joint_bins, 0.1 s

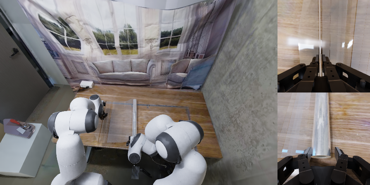R joints -4 19 39 -151 -128 145 105, 362 -1 31, 62 5 -78, 9 -100 0, 51. L joints 3 28 5 -124 -4 152 -38, 554 338 28, 0 1 -100, 8 -100 -1, 6. Camera -54 -47 1145, 66 4 -75, 8 -100 2

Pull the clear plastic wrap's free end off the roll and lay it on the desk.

128 128 128 128 128 128 128 154 128 128 128 128 128 128 128 0
